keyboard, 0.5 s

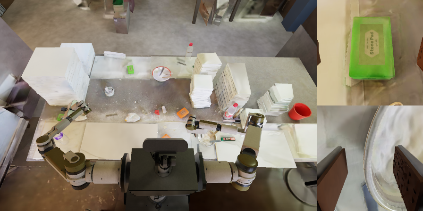R 358 1323 522, 33 94 -7, 92 -34 -19, 40. L -743 1286 681, -70 71 6, 9 1 100, 84. Camera 1368, 2 85 52, 100 -3 0

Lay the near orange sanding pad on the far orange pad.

R> a8 r32 w2 q2 z40
